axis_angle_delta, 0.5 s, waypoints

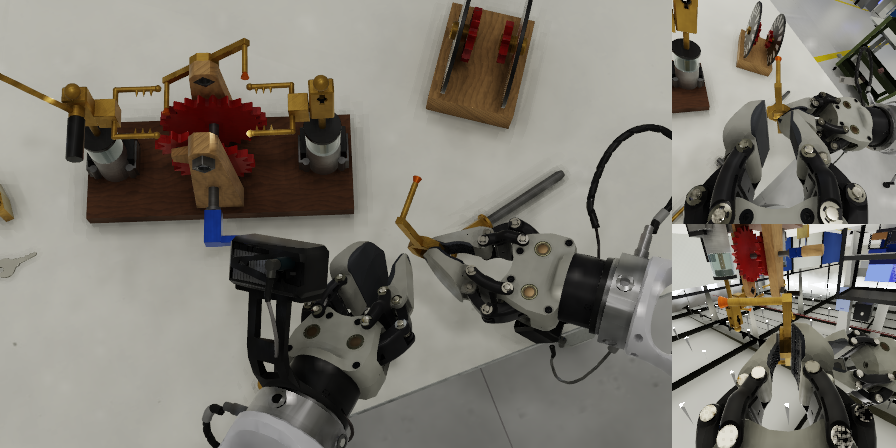R 401 -100 144, 58 78 -25, -80 60 3, 10. L 391 -52 188, 69 -68 -26, -52 -71 48, 20. Camera 204 50 925, 30 -9 -95, -29 -96 0

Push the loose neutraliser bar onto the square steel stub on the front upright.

right position: 0.0 0.0 0.0; gripper: 0.0
left position: 2.6 -2.6 -0.9; rotation: -0.46 -0.87 -0.18 0.1; gripper: 2.0
